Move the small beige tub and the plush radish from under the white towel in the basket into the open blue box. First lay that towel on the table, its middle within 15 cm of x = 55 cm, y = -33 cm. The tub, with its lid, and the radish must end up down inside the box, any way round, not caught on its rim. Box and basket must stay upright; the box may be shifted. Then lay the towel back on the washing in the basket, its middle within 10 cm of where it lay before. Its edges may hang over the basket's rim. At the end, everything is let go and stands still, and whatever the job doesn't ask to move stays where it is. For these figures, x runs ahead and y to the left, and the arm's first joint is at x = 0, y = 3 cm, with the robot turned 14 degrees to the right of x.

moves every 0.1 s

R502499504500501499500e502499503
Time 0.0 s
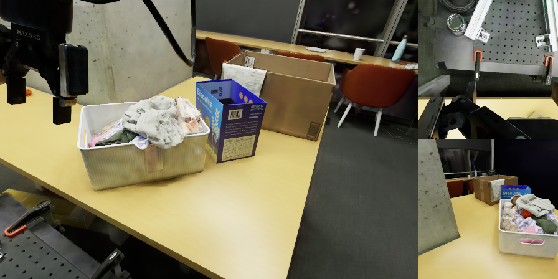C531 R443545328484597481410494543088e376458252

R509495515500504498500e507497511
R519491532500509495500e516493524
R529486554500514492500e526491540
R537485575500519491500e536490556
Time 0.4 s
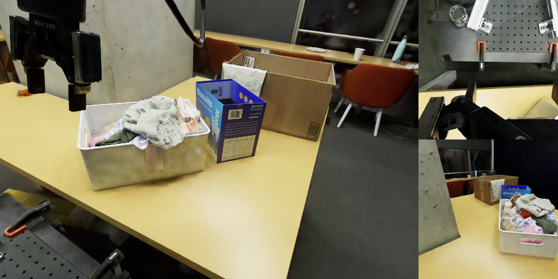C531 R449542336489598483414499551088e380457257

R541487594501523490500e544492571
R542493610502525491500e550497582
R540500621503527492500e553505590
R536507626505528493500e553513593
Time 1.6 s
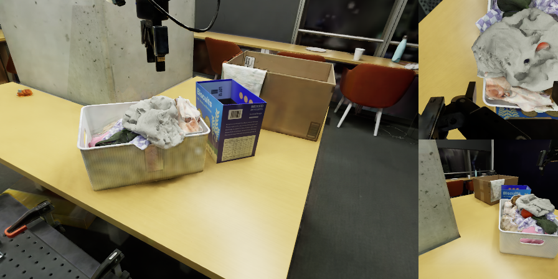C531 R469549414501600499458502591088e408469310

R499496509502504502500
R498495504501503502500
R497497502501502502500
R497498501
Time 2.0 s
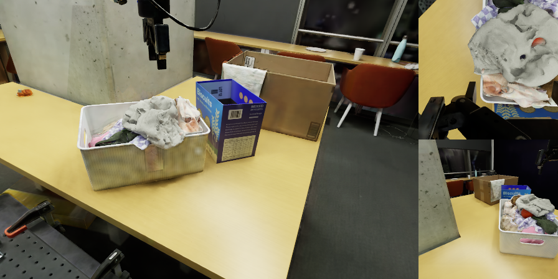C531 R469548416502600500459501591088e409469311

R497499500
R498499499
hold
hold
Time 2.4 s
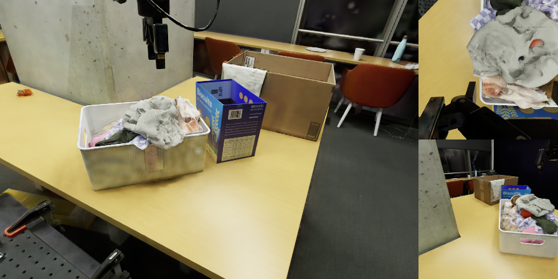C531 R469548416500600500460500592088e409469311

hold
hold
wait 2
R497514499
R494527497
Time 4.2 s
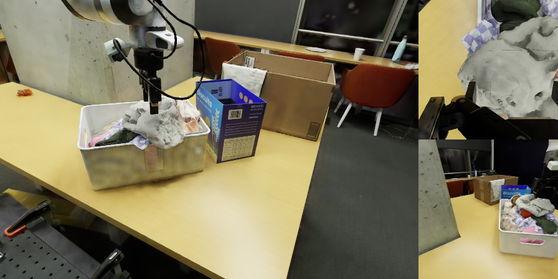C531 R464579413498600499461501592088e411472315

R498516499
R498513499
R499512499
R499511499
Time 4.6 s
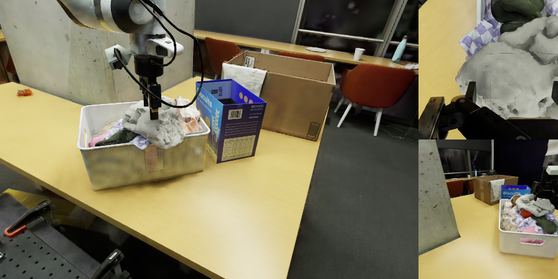C531 R464583413498600499461500592088e411473316

R499511499
R499511499
R499508499501499498460
R499506499501499498460
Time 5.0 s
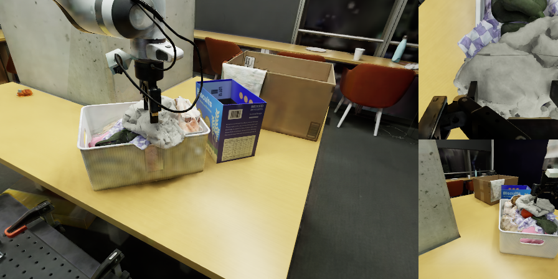C531 R464585413498600499461501592080e412474316

R499503499501499498460
R499503499501499498460
R499504498501499498460
R500505498501499498460
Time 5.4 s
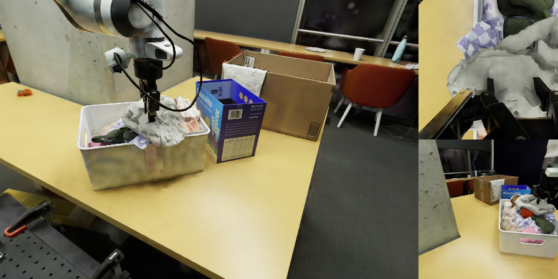C531 R463585414498600499460500592049e412473316

R501506496501500498460
R501505495500500498460
R501504495500500498460
R501503495
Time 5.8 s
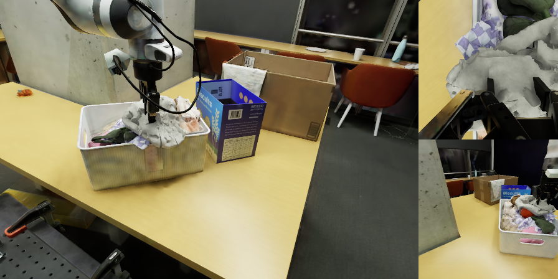C531 R463585414499600500460499592049e411473316

R501503496
R501503496
R501503496
R501502496
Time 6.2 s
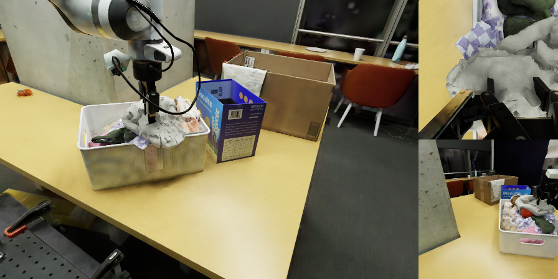C531 R463585414499600501460499592049e411473316

R501502496
R502502496
R502502496
R502502496
R502502496
R502502496
R502502496
R502502496
R502502496
R502502496
R502501496
R502501496
R502488496
R502475496
R502456496
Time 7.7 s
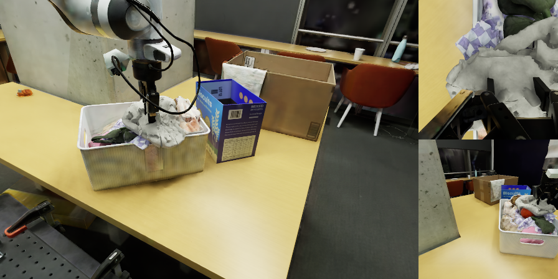C531 R463584414500600501460499592049e411472315

R501439496
R501423496
R501415497
R500420498
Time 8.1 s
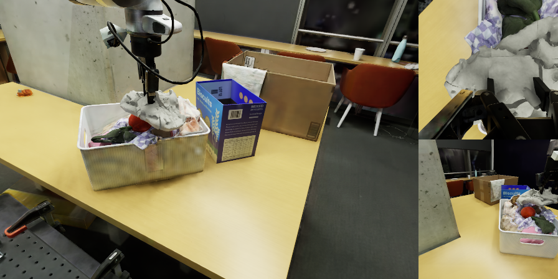C531 R464567413500600501461499592049e408469311

R499429499
R499452500
R499470501
R499483502
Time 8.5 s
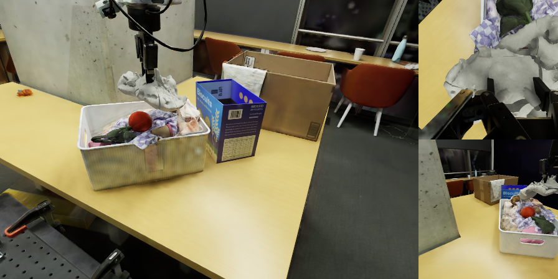C531 R464555413500600501461499592049e406467308

R499488502
R499489502
R499488502
R500489503
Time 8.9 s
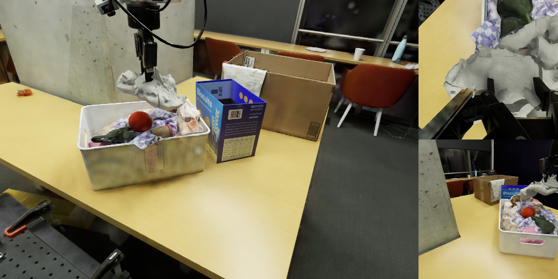C531 R463554412500600500461500592049e406467308

R500492503
R501496502
hold
R501502500
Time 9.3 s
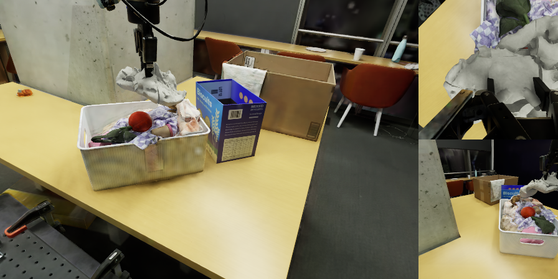C531 R463552413500600500460500592049e406467308

R501503500
hold
hold
hold
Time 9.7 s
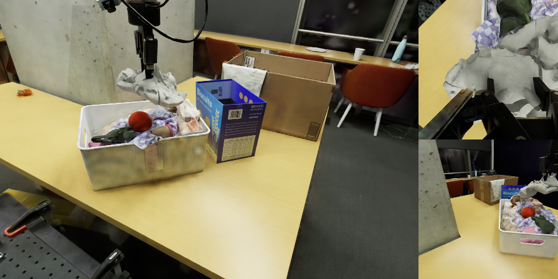C531 R463552413500600499460501592049e407467308

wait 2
R505500486
R511501473
R515501459500499500490
R517502450
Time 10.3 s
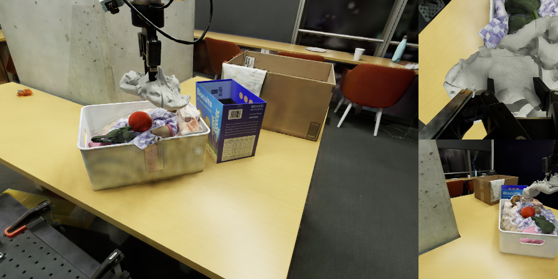C531 R467553408500600498462502592049e407466307

R516501445502496500490
R509500458502496500490
R506501459503495500490
R506502458503495500490
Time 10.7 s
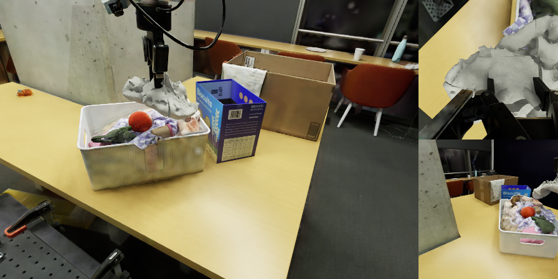C531 R472553396500600497461502592049e405463300

R509503453503495500490
R507502461503496500490
R508504460503496500490
R508506459503496500490
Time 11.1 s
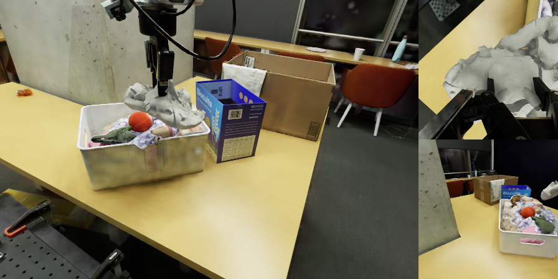C531 R477554385500600497460502592049e404461294

R510509454503496500490
R506507464503496500490
R505515467503496500490
R504523469503496500490
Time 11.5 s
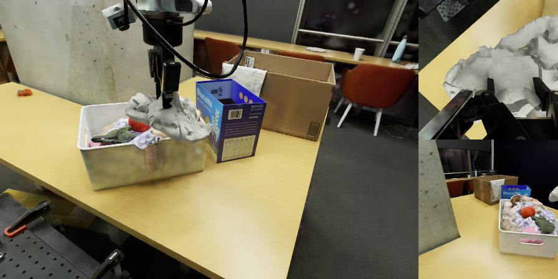C531 R480556376500600497459502591049e403459290

R505531468503496500490
R503540473503496500490
R501544480503497500490
R498547487503497500490
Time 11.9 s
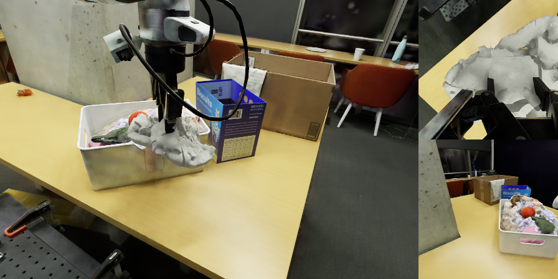C531 R482568368500600498458502591049e403459289

R498535493503497500490
R499537496502497500490
R500540498503498500490
R500546498503498500490
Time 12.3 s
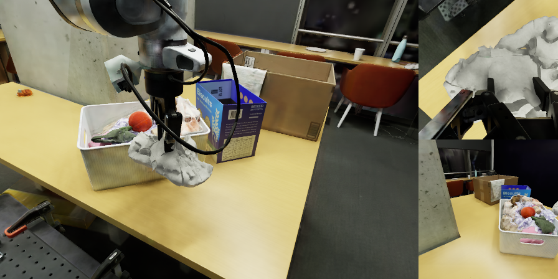C531 R482579367500600498458502591049e406460292

R500536498503498500490
R500538498502498501490
R500540498503498501490
R500545499503498501490
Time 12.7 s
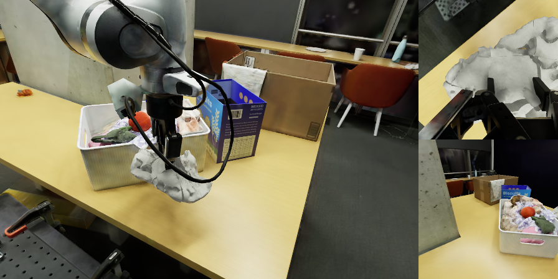C531 R482591367501600497457503590049e409463297

R500535498503498501490
R501537497503499501490
R502538496504499501490
R504541494504499501490
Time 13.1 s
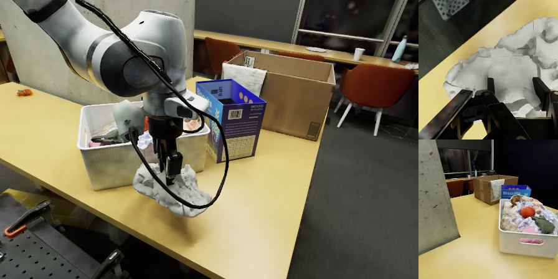C531 R482602366501600497457503590049e413466302

R505541491503499501490
R504530493503499501490
R505525493503499501490
R504521494504499501490
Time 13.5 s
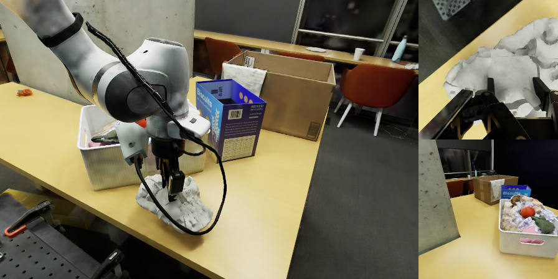C531 R484612364501600497457503590049e417470306

R505519494504499501490
R504517495504499501490
R503515496503499501490
R502513497503499501490
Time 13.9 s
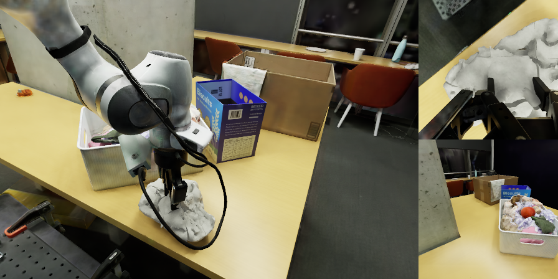C531 R485616362501600497457503590049e420472307

R501511498503498501490
R502511498504498501490
R502511498504499501490
R502511498503499501490
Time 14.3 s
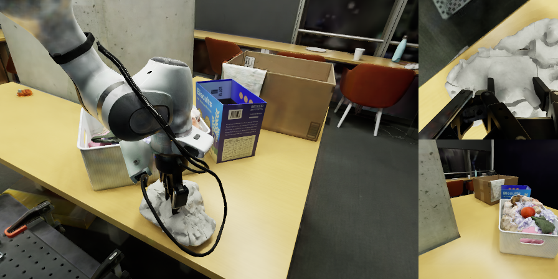C531 R486619361501600497457503590049e421473308

R501509499503499501490
R500507500503499501540
R500506501503499501540
R500506501503499501540
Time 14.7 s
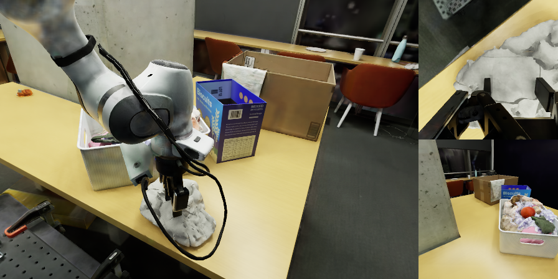C531 R486620361501600497457503590060e422473308

R500505501503499501532
R500503501503499501523
R499501500502500501514
R499500500501500500506
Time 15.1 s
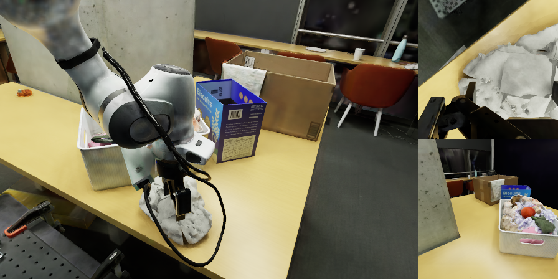C531 R487621361500600500456500590088e423474308

R498499500
R498499500
R498499499
R498499499
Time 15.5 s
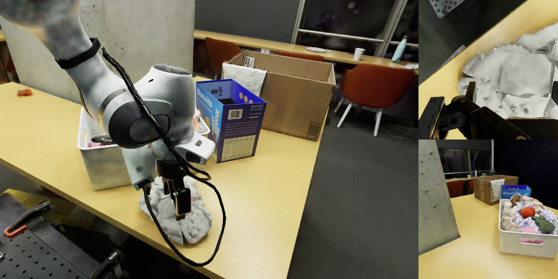C531 R487621361500600500456500590088e423474308

R498499499
R498499499
R499499499
R499498499
R499498499
R499498500
R499498500
R499498500
R499498500
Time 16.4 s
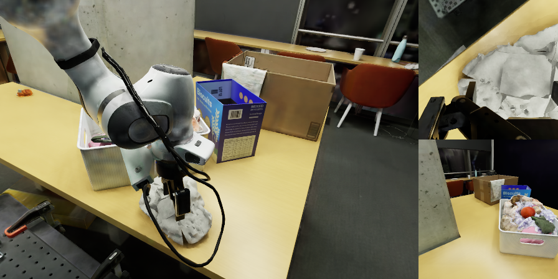C531 R486621361500600500456500590088e423474308

hold
hold
hold
hold
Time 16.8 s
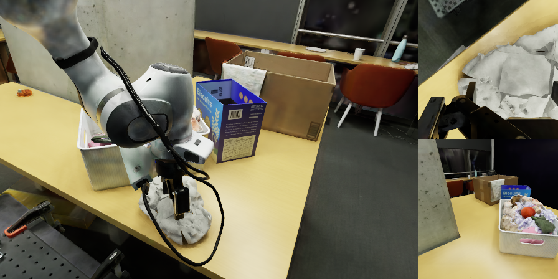C531 R486621361500600500456500590088e422474308

hold
hold
hold
hold
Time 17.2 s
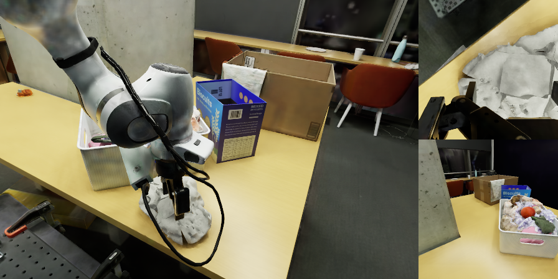C531 R486621361500600500456500590088e422474308

hold
hold
hold
hold
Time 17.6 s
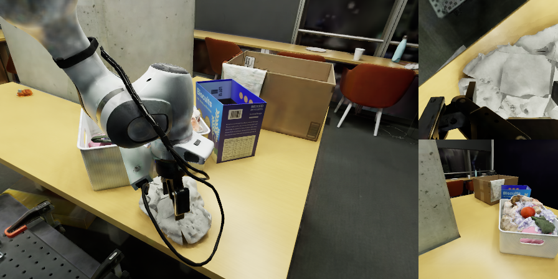C531 R486621361500600500456500590088e422473308

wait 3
R501485500
R501470500
R503450506
R505434511500500499500
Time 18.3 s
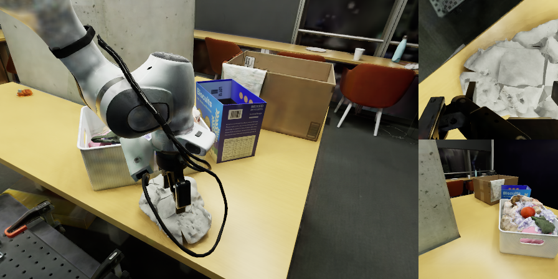C531 R487614362501600500457500590088e419471305

R511430524501501496500
R517432534502502493500
R521441543503502492500
R524449549502503491500
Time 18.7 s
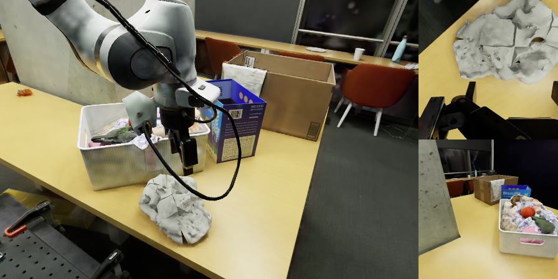C531 R491593373508600505459499591088e413466301

R528456552502503491500
R531460555502503491500
R531469552501503492500
R531478548500502493500
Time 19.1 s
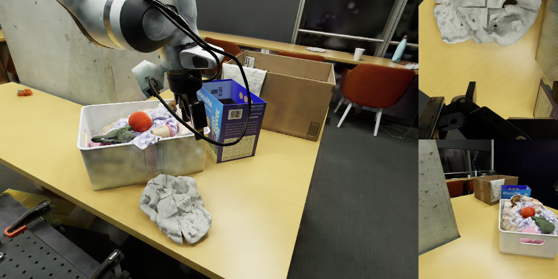C531 R497578388517598509461498592088e412466303

R530485545500502494500
R524494533499501496500
R525496533499502495492
R526495536499502494492
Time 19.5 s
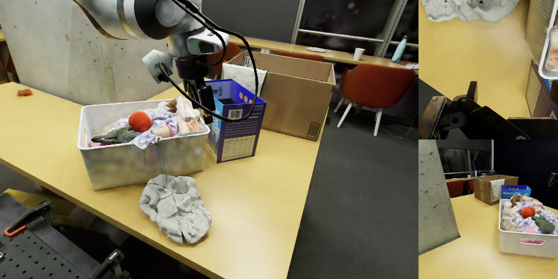C531 R503574398523597511463499593083e414469308

R528493542500502493494
R522496534499502495500
R523498536499502495490
R525499538500502494490
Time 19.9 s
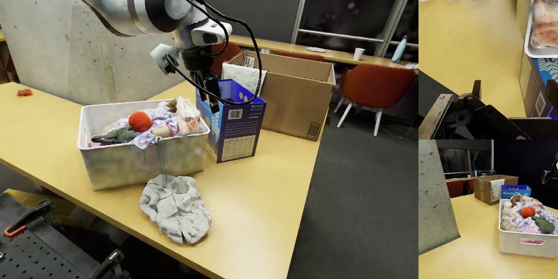C531 R507570408528595512465499594073e416473313

R529498543500502493492
R524501534499502495500
R524503536499502495490
R524504535499502495491
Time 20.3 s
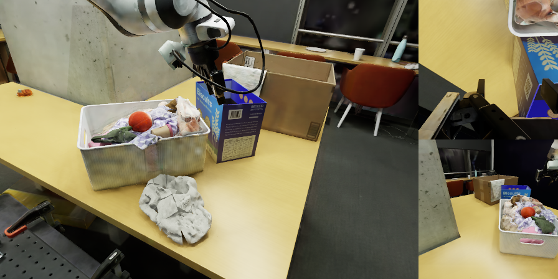C531 R512568418533593513467499594064e418479319

R524504535500502494491
R523505532499501495500
R519506525499501496500
R517506521499501497495
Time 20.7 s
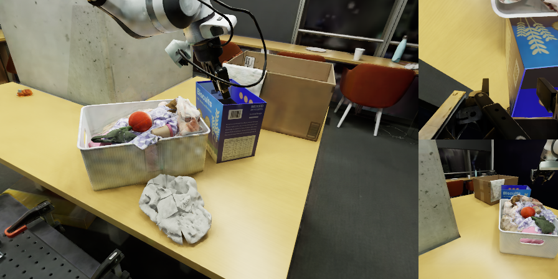C531 R516567427538592515467498595059e420485324

R516506517499501497495
R514506514498501497500
R513506512498501497500
R512507512498501498500
